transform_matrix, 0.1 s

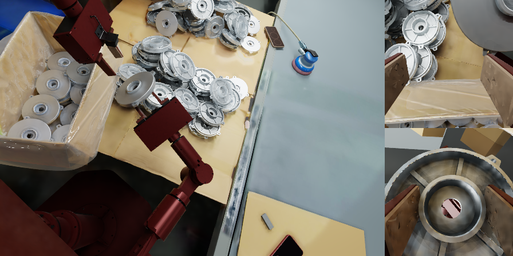R 416 34 279, 10 95 30, -88 23 -41, 47. L 428 139 299, 20 -40 -90, -86 -51 4, 57. Camera 199 -193 759, 44 11 -89, 60 -77 20
right matrix: 0.461 -0.881 0.105 0.416 0.218 0.227 0.949 0.034 -0.860 -0.415 0.297 0.279; gripper: 0.047
left matrix: 0.473 -0.858 0.199 0.428 -0.762 -0.512 -0.396 0.139 0.442 0.036 -0.896 0.299; gripper: 0.057

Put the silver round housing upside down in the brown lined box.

right matrix: 0.461 -0.881 0.105 0.416 0.218 0.227 0.949 0.034 -0.860 -0.415 0.296 0.279; gripper: 0.004
left matrix: 0.397 -0.896 0.201 0.402 -0.698 -0.437 -0.568 0.073 0.596 0.085 -0.798 0.333
